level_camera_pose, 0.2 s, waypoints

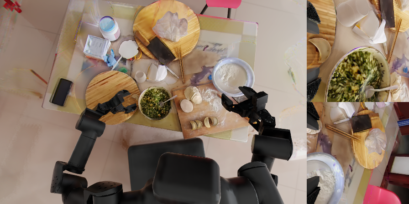R 377 890 200, -31 58 75, 92 0 38, 82. L -127 1084 185, 61 69 38, 49 4 -87, 62. Camera 1149, 0 99 15, 100 0 0
R594723300469558575592500538082 L468771296561569538549504413062

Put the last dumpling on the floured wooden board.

L471776299561569538549504413063
